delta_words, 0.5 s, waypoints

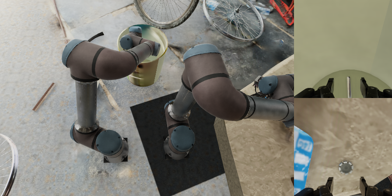R 630 858 445, -7 97 24, -96 0 -27, 51. L -63 982 680, 0 88 -47, -88 23 42, 52. Camera 1043, 1 89 45, 100 -1 0

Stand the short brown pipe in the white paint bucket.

R right 0 L left 9 up 169 away 16 tipaway 12 cw 5 tipright 2 open 1
